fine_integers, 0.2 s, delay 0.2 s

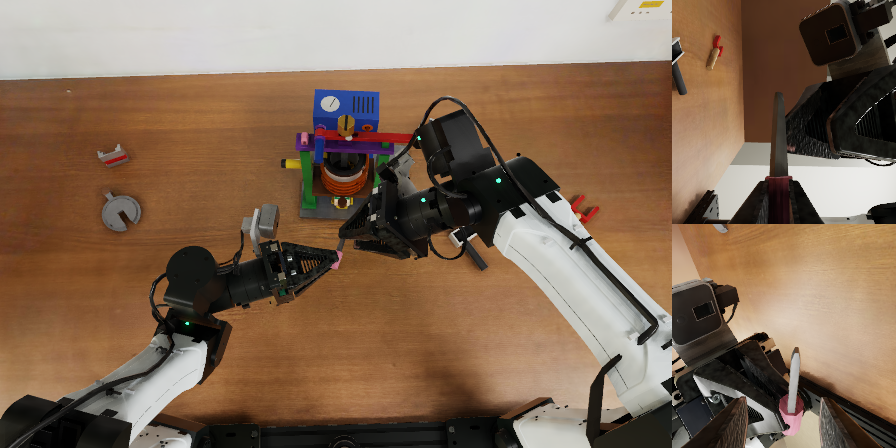R 278 -6 219, -2 77 -64, -23 -63 -74, 35. L 253 30 199, 26 -97 -2, 2 -2 100, 12. Camera 70 30 787, 37 -2 -93, -3 -100 1
27788,-573,21863,-22591,2567,1445,3465,25253,2956,19935,15791,2205,1927,1220

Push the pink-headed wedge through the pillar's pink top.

27921,325,20549,-22722,2941,1443,3464,25246,2959,19969,15792,2199,1918,0
